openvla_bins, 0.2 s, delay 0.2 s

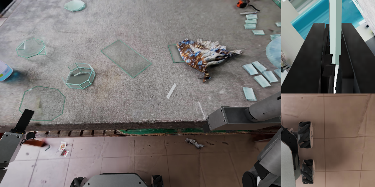R 280 128 466, 0 46 89, 100 -1 1, 72. L -429 77 486, 9 -87 48, -60 33 72, 2. Camera 580, 1 -48 -88

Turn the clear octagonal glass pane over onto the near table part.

128 128 128 128 128 128 254 144 122 117 132 108 148 0
